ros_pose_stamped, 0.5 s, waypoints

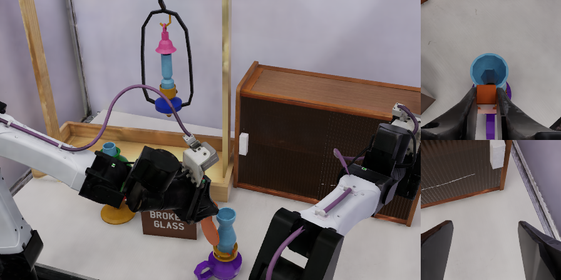R 340 -420 255, 90 -29 -34, -30 -95 0, 60. L 179 -66 213, 73 -58 -36, -62 -78 -1, 15. Camera -545 -301 884, 79 26 -55, 31 -95 0
right_pose: {position: {x: 0.3396, y: -0.4201, z: 0.2545}, orientation: {x: 0.809, y: -0.125, z: 0.568, w: 0.089}}
right_gripper: {position: 0.0601}
left_pose: {position: {x: 0.1788, y: -0.0665, z: 0.2131}, orientation: {x: 0.778, y: -0.276, z: 0.534, w: 0.182}}
left_gripper: {position: 0.0154}

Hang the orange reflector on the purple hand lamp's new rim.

right_pose: {position: {x: 0.3396, y: -0.4201, z: 0.2543}, orientation: {x: 0.809, y: -0.125, z: 0.568, w: 0.089}}
right_gripper: {position: 0.0603}
left_pose: {position: {x: 0.1822, y: -0.0720, z: 0.2164}, orientation: {x: 0.773, y: -0.265, z: 0.543, w: 0.191}}
left_gripper: {position: 0.0000}
